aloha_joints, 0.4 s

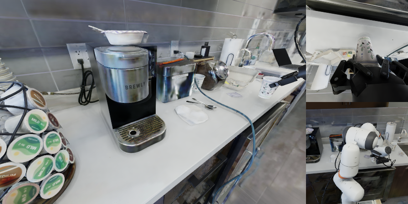R joints -53 8 14 -132 82 149 -119, 511 -332 114, 71 10 -69, -14 99 0, 81. Camera 328 606 370, 73 -47 -50, -54 -84 1
[-0.920, 0.138, 0.240, -2.303, 1.433, 2.605, -2.080, 0.91]

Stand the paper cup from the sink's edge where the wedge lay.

[-0.928, 0.157, 0.247, -2.314, 1.487, 2.591, -2.163, 0.92]
